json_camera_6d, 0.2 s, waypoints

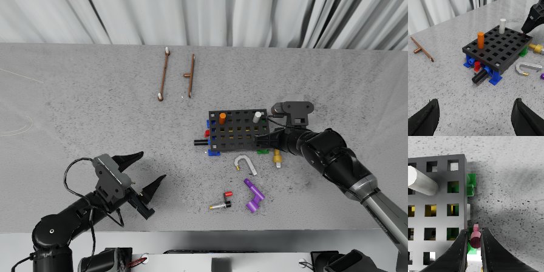R 198 -1 715, -12 -13 98, 99 -1 12, 10. L -123 71 596, 64 -49 60, 71 67 -21, 67. Camera 740, 0 -37 -93
{"right": {"position": [0.198, -0.001, 0.715], "rotation": [0.003, -0.991, -0.135, 0.992, -0.014, 0.124], "gripper": 0.010}, "left": {"position": [-0.123, 0.071, 0.596], "rotation": [0.295, -0.560, -0.774, 0.712, 0.669, -0.213], "gripper": 0.067}}

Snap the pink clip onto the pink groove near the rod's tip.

{"right": {"position": [0.199, 0.000, 0.718], "rotation": [-0.001, -0.990, -0.138, 0.992, -0.018, 0.122], "gripper": 0.000}, "left": {"position": [-0.123, 0.071, 0.596], "rotation": [0.295, -0.560, -0.774, 0.712, 0.669, -0.213], "gripper": 0.068}}
